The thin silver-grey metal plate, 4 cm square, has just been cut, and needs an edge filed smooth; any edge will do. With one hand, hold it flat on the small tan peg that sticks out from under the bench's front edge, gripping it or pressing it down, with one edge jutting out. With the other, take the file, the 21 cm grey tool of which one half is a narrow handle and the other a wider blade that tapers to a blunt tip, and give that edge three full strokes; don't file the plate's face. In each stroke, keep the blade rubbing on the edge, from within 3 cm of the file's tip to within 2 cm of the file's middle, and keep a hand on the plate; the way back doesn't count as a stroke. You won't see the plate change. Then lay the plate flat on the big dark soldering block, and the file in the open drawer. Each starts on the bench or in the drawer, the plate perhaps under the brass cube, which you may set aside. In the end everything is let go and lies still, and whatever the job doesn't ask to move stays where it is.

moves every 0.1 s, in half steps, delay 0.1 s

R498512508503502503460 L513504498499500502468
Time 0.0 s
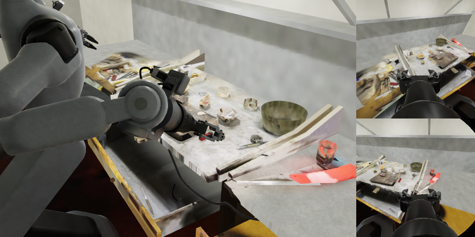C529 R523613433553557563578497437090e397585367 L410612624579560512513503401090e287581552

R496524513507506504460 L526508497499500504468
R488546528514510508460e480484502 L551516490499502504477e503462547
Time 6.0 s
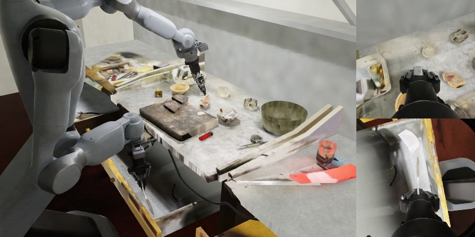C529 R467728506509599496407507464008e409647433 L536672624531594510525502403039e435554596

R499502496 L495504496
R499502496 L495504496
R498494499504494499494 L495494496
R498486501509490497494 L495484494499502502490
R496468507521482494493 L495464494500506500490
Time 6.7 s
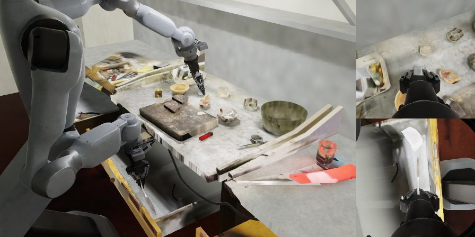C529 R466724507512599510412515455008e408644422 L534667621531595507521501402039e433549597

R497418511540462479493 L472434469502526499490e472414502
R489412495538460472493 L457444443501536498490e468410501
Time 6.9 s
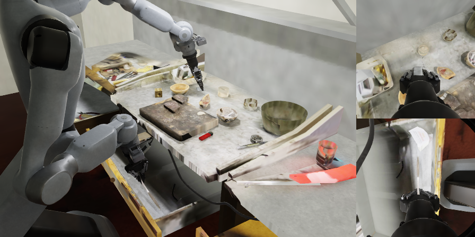C529 R466716509517595527421529446008e407639409 L531661617532595504512501401039e430542598

R491410481532464464493 L443456439502540501490
R484418462523464459493 L438468429502542501490
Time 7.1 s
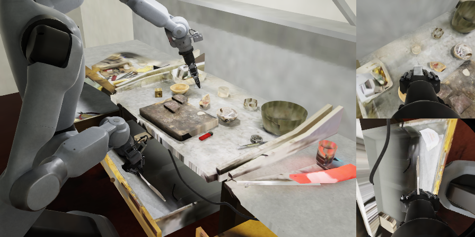C529 R466707507525588541435547440008e405630396 L525657610532595500497502400039e427534598

R483424453516464455493 L441470426500546500490
R480438448504464453493 L440476421500548500490
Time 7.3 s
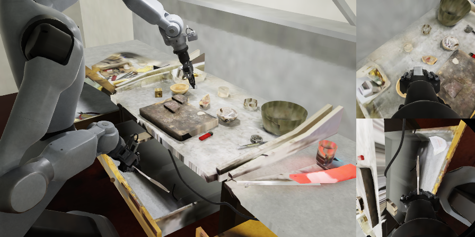C529 R465699502534579550453561436008e404619383 L518655602531595495479502402039e423528598

R479446452497466453493 L443482426501546498490e476450491
R482454461493466452493 L442490422500548500490e482460490
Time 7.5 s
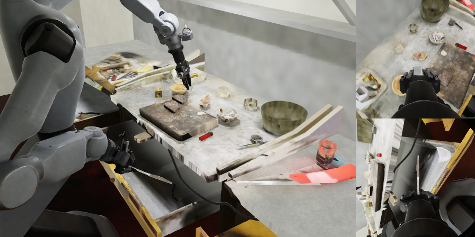C529 R464693497542573554473567431008e406608375 L512653594531595489463502407039e420523598

R484460468489464453493 L442494428502548501490
R489464480487466454493e516450474 L448494424500548500490
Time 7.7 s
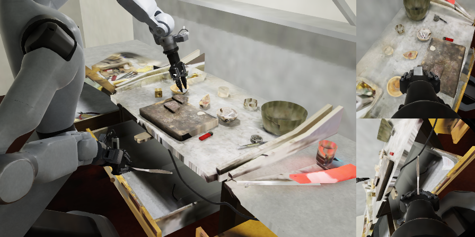C529 R463689493548567557496567426008e409601370 L506653586527595485446502416039e419520597

R495466488485466454493e511464483 L445496427500548500490
R500472494485468454493 L445496425502548501490e485486502
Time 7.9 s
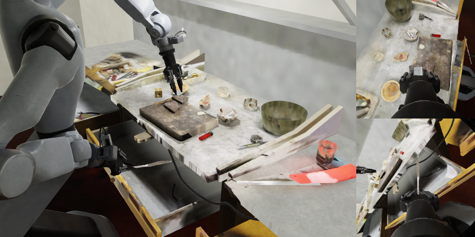C529 R463684492552561560517561423008e411597368 L500653578524595480432502427039e418518597

R504476495483468453494 L446496423502548501490e486490504
R504478499480468454494 L451494419499548498490
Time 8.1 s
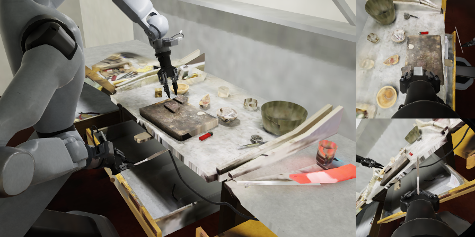C529 R464682492555555563537551422008e413594366 L493654570519595477420502440039e417517596

R506478502480470454494 L451494421499548498490
R509478505481470452494 L448496422500548500490
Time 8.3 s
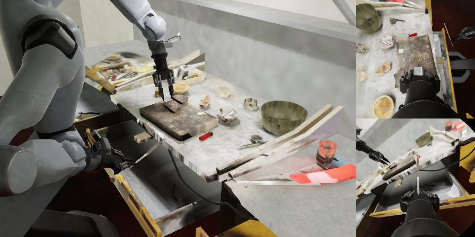C529 R464679492557550565554537424008e415593366 L487654563515595473410502455039e417515595

R510480507479470452494 L448496422500550500490
R514480508479472452494e500502500 L448504422501550498490e504504499
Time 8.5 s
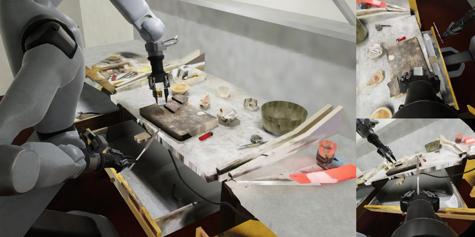C529 R465677493558545568568519429008e416593366 L481654555509595471404501473039e417514594

R516478511479472452494e498502501 L448510422501548498490e507514506
R518480510479474450494 L447520417498548499490
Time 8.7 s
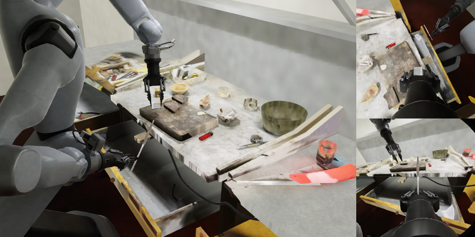C529 R466675494558539571577501437008e416593366 L475656547505596471400502490039e419515593

R518480510479474450494 L449526420498548499490
R517482511479476450494 L451534427498546499490e533532495
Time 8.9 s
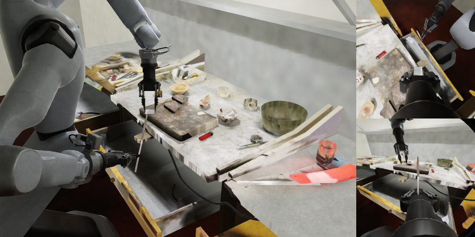C529 R467673495558534574582481446008e417593366 L469659540499595470400502508039e422517593

R519480514480476448494 L454538432500544500490e532544503
R518480516480476448494 L469544445498530501490
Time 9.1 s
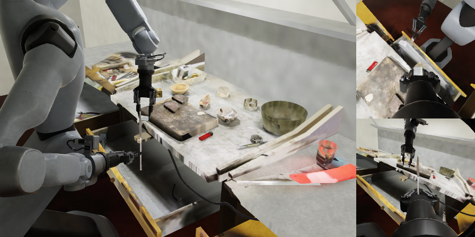C529 R468671497557529577581461456008e419594366 L464663534494596471403501524039e425521592

R518480516480478448494 L482550457498518499490
R518480516480478448494e505510504 L496550478501508498490e521558515
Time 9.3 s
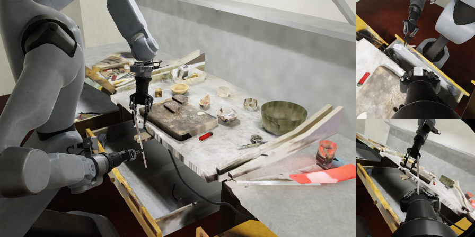C529 R470669498555524580574442466008e421595366 L461668529492595471405501531039e429526592

R518480516481478446494e507510504 L499546489e509564526
R523480515481480446494 L507534492
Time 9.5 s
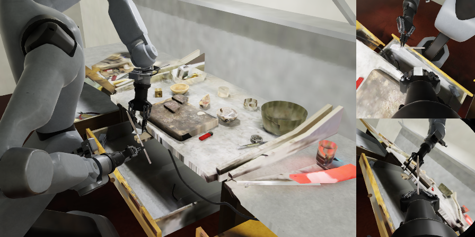C529 R471668500552520583564426478008e422596366 L460674528491595472406500533039e431531593

R522480517481480446494 L508526494
R521480519483480445494 L511520499e497532516
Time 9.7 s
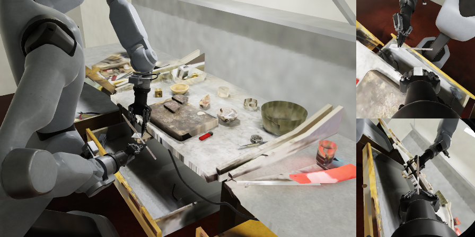C529 R472666501549516586549413489008e424597367 L460677527491595471405501533039e431536595

R521480521483482445494 L508516502e494534521
R521482521483482445494 L511508499
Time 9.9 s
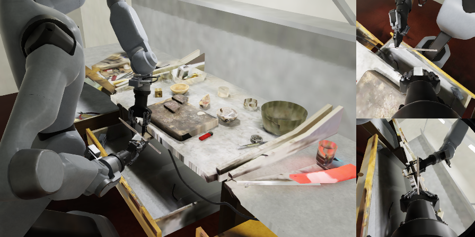C529 R474665503546512588530405498008e427598367 L460679527491595471406501533039e431538596

R520482523483482445494 L511504499
R521484521483482445494 L510504503
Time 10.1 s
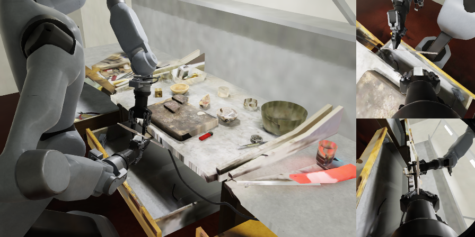C529 R476664505541509591509401506008e430598368 L460679527491595471406501533039e431540597

R520482523483482445494 L507502504e489518516
R522482523483484445494 L507502504e488520519
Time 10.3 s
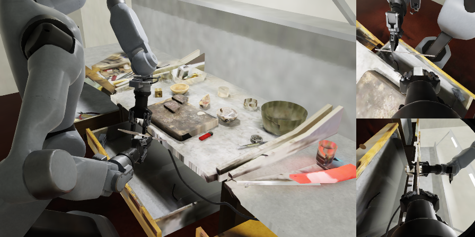C529 R478663507536508593488402513008e433599368 L460679527491595471406501533039e430541598

R522482523485484445494 L507502504
R520484523488486450494 L507502504
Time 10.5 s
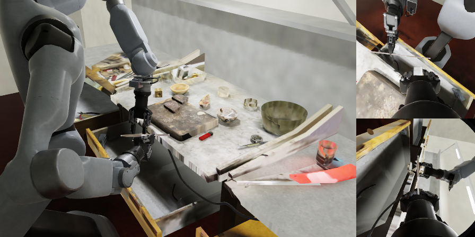C529 R480661510532506595468407517008e436600369 L460679527491595471406501533039e430542599

R521486521490488457494 L507502506
R516486517491490466494 L507502506
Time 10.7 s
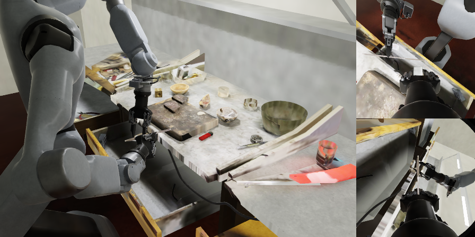C529 R482660512529506596452414519008e439600370 L460679526491595471406501533039e429542599

R513488512492492471494 L507502506e490514512
R507490511496494480494 L507502506e489516516
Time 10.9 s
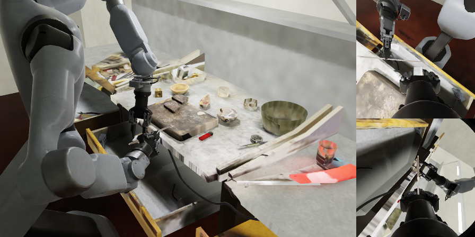C529 R483660513526506596442421521008e440601370 L460679527491595471406501533039e429543600

R506492508499496489494e497506503 L507502504
R503494505500498494494e495506503 L507502506
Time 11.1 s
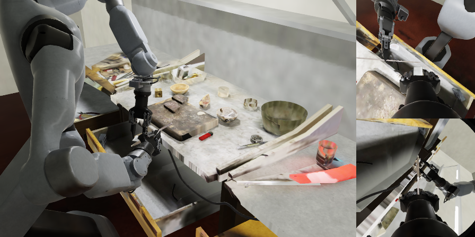C529 R484660513525506597439424521008e441601370 L460679526491595471406501533039e428544600

R501494502 L507502506
R499496502 L507502506
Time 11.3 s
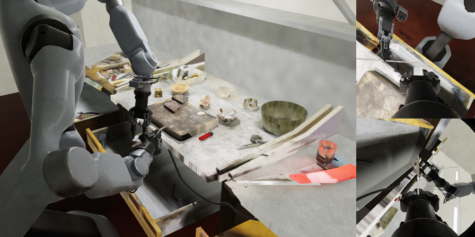C529 R484659513525506597438424521008e441601370 L460679526491595471406501533039e428544600

R499494502 L507502506
R499494504 L507502506
R499496502 L507502506
R499496502 L507502506
R499496502 L507502506
L507502506
L507502506
